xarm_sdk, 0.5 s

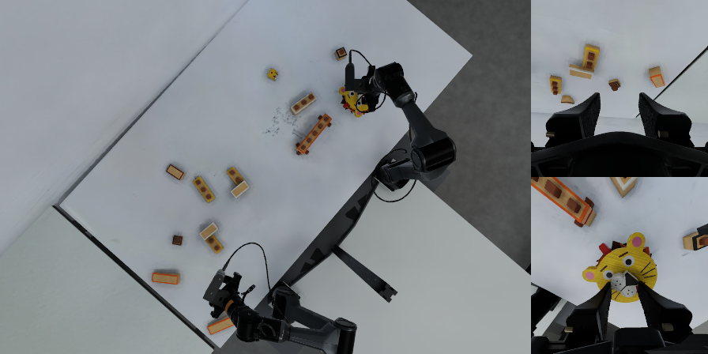R 254 -416 99, 1 -1 -100, 66 -76 2, 43. L 212 369 167, 55 11 -83, -19 98 0, 50. Camera 284 52 1340, 3 -3 -100, -75 -66 0
right.set_servo_cartesian([254.0, -416.4, 99.2, 179.0, 0.0, 40.9])
right.set_gripper_position(366)
left.set_servo_cartesian([212.5, 368.5, 167.4, -180.0, 34.1, -168.8])
left.set_gripper_position(426)

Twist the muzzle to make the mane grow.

right.set_servo_cartesian([257.3, -418.6, 100.1, 179.2, 0.5, 63.6])
right.set_gripper_position(0)
left.set_servo_cartesian([212.3, 368.6, 167.2, -180.0, 34.0, -168.9])
